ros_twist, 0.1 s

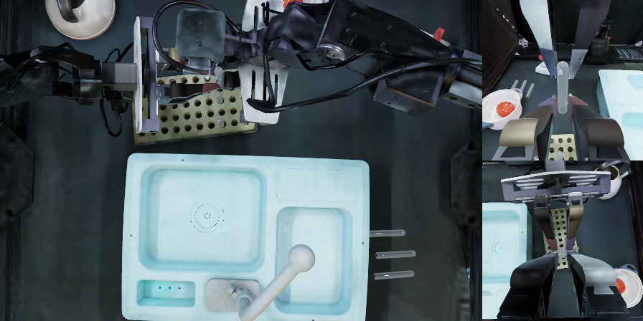R 142 28 262, 3 53 -85, 100 -4 1, 9. L 141 41 219, 5 -94 -34, -100 -5 0, 8. Camera 3 1 875, 4 0 -100, 1 -100 0

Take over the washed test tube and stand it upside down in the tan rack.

right_twist: {linear: {x: -0.007, y: 0.000, z: -0.001}, angular: {x: 0.02, y: 0.01, z: 0.01}}
right_gripper: {position: 0.000}
left_twist: {linear: {x: 0.000, y: 0.000, z: 0.000}, angular: {x: 0.00, y: 0.00, z: 0.00}}
left_gripper: {position: 0.000}
